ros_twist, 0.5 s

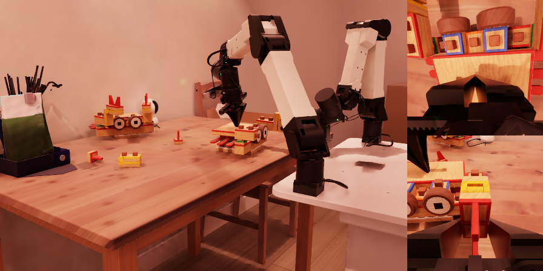R 240 -110 78, 94 3 -35, 4 -100 1, 31. L 370 -3 92, -2 -27 -96, -1 96 -27, 0. Camera -296 1139 334, 56 -80 -21, -82 -58 0

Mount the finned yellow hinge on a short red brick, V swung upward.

right_twist: {linear: {x: 0.004, y: 0.000, z: -0.001}, angular: {x: 0.00, y: 0.02, z: 0.00}}
right_gripper: {position: 0.019}
left_twist: {linear: {x: 0.000, y: 0.000, z: 0.000}, angular: {x: 0.00, y: 0.01, z: 0.00}}
left_gripper: {position: 0.001}
